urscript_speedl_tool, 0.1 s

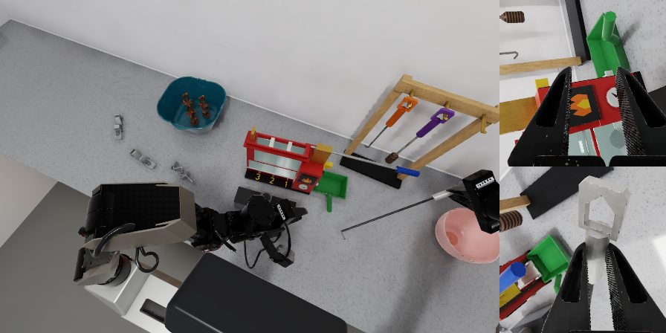R 479 527 176, -4 85 53, 45 49 -74, 16. L 129 595 142, 88 39 26, -34 91 -23, 31. Camera 727, 0 91 42, 100 0 0

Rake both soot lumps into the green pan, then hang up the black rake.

speedl(in_tool([0.015, 0.026, 0.081, -0.08, -0.01, 0.70]), a=5) # right
rq_move(255) # right
speedl(in_tool([0.000, 0.000, 0.000, 0.00, 0.00, 0.00]), a=5) # left
rq_move(177) # left
